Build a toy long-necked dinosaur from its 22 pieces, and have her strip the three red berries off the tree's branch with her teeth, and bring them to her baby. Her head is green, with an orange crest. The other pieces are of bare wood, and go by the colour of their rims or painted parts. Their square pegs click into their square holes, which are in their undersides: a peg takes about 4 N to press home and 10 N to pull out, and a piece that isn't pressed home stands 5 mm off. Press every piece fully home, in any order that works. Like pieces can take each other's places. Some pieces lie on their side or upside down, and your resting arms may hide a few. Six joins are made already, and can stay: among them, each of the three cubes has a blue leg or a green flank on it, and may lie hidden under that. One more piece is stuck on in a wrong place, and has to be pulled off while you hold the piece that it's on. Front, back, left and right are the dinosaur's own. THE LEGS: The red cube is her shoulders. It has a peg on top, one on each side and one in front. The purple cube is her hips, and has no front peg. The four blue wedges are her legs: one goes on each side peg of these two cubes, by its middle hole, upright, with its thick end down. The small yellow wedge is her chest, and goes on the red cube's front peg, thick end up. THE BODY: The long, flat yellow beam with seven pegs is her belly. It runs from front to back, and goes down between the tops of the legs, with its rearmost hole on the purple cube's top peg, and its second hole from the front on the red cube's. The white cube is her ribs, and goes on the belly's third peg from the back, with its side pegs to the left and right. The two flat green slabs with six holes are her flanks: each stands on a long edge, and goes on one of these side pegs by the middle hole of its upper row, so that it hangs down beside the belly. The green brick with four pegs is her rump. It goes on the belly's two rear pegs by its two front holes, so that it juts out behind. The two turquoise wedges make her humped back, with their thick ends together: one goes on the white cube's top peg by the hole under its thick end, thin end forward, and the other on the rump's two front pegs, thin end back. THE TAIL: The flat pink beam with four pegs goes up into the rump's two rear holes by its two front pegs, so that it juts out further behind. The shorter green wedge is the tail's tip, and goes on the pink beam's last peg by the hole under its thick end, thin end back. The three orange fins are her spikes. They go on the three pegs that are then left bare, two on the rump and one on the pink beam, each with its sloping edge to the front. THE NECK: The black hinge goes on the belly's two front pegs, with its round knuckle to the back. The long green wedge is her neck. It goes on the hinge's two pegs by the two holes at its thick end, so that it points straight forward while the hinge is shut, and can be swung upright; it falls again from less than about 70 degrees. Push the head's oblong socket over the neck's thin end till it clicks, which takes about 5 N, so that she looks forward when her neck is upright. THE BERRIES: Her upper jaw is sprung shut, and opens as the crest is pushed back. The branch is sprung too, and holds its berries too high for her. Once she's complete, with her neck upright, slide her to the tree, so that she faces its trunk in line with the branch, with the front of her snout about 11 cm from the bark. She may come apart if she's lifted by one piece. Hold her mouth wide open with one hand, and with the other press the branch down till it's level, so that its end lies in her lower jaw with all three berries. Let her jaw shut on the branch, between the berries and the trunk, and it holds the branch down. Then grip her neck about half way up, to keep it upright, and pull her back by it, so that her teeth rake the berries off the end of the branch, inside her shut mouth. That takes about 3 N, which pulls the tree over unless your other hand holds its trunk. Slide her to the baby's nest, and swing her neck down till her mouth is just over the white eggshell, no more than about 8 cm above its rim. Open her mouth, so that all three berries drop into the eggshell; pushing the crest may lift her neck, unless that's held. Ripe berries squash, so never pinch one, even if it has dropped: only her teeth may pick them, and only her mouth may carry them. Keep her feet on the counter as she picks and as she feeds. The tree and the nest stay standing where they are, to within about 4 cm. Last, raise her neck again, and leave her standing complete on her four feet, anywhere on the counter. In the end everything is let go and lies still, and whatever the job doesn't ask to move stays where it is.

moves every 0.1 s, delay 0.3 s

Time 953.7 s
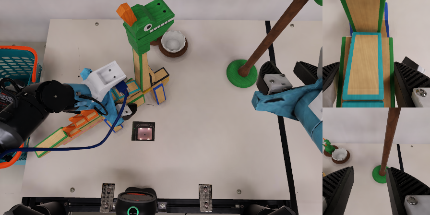C573 R554594298497558582600500503043 L477655304543585531555503417064

L532489511502513498490
L532490511503513498490
L531490512502512498490
L530490512502511498490
L528490512502511499490
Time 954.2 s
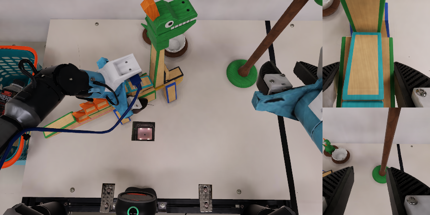C573 R554594298497558582600500503043 L487655309547585524541503409064

L526490512502510499490
L525490512502509499490
L522490512502507499490
L520490512503507499490
L517491512503506499490
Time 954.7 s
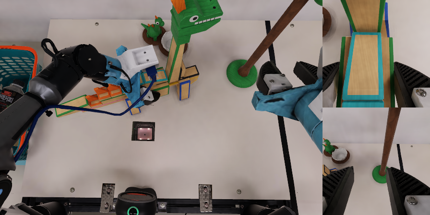C573 R554594298497558582600500503043 L496655313550585517529502404064

L515491512503505499490
L512492512502504499490
L511492511502504499490
L508492509503502499490
L507493508503502499490
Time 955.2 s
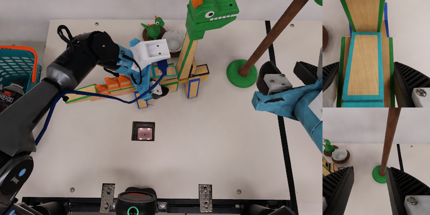C573 R554594298497558582600500503043 L502655317551585512521502402064

L507493508503501499490
L506493508
L504493506
L503493506
L503493505
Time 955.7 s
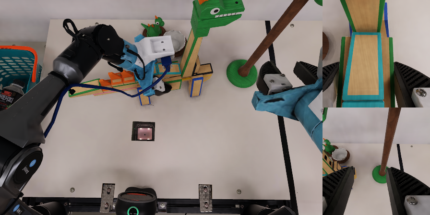C573 R554594298497558582600500503043 L504655318552585510518501402064

L503496505
L503499505502500500490
L503500505
L503499505
L503499504
L502499504
L503499504
L503499505
L502499505
L502499504
L503499504
L502499505
L502499505
L503499504
L503499504
L502499504
L502496504
L502494504
L504492508503499499490
L505490511504499499490
L504492509504500499490
L503493507503500499490
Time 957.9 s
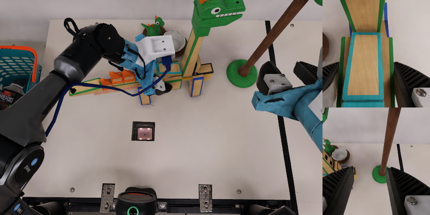C573 R554594298497558582600500503043 L504655319552585510517501401064

L502493506
L502493506
L502493506
L502493506
L502496506
L502499505
L502500505502499500490
L501499505
L502499505
L502499505
L502499505
L502499505
L502499505
L501499505
L502499505
L501499504
L501499504
L501499504
L501499504
L501499504
L501499504501499499524
L500499504501499499524
L500499503501500499519
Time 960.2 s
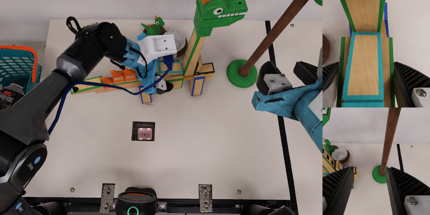C573 R554594298497558582600500503043 L505655319552585510516502401064

L499498497
L499497495
L498497495
L498497494
L498496494
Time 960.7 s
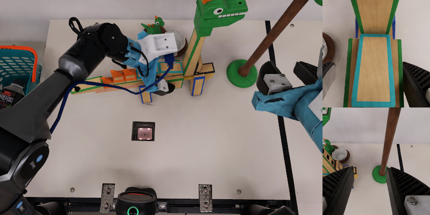C573 R554594298497558582600500503043 L505656322552584514518505402086

L498496494
L498497494
L498497494
L498496494
L498496494
L498497494
L498497494
L498496494
L498496494
L498496494
L498497494
L498497494
R499488504500502505460 L491487493
R499475508501504511460 L483477492
R498464511501506516472 L473463490500500500500
R497461512501506519492 L466451488502499499500
R497468510501506518500 L470448488504497499500
R497475508500506516500 L477452487504495499500
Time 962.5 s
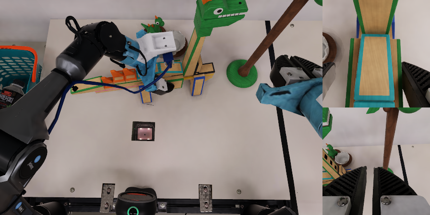C573 R554586301495556583599512498000 L501649322553583515518506402086

R497481507500505514500 L483461487502494499500
R498484507500506515500 L490463485502493498465
R498484507500506515500 L495462485503491498465
R497485507500505515500 L498461485505490497479
R497486508500506515500 L502459486507488496500
